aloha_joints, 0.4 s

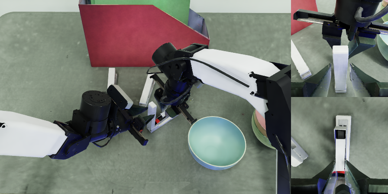R joints 35 113 86 -50 -4 88, 343 -52 47, 11 17 -98, -78 -59 -19, 11. L joints -41 93 34 35 10 7, 308 -1 90, 55 -72 -42, -79 -61 0, 27. Camera -111 -6 691, 62 1 -78, 2 -100 0
[-0.716, 1.620, 0.590, 0.608, 0.180, 0.115, 0.30, 0.610, 1.972, 1.499, -0.871, -0.068, 1.530, 0.13]

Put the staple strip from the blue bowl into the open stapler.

[-0.716, 1.620, 0.590, 0.608, 0.180, 0.115, 0.29, 0.610, 1.978, 1.491, -0.859, -0.063, 1.527, 0.00]
